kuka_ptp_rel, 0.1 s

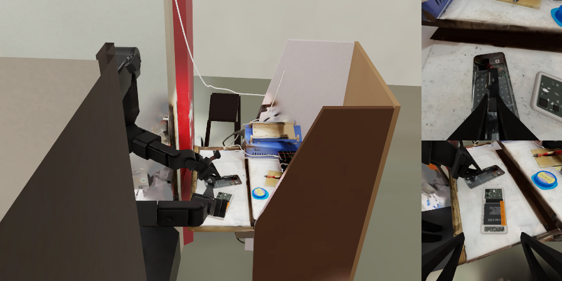R joints -24 37 27 -75 -32 67 28, 409 -190 89, 16 75 -64, 98 -21 -1, 90. L joints 2 8 -31 86 -6 43 -43, 411 55 27, 73 15 -67, 21 -98 1, 13. Camera 533 -1490 1285, -8 82 -56, 100 10 0

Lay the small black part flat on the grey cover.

R: GRIP(90.3)
L: PTP_REL {A1 -0.08, A2 -0.08, A3 -0.06, A4 0.02, A5 0.24, A6 -0.10, A7 0.50}
L: GRIP(30.7)
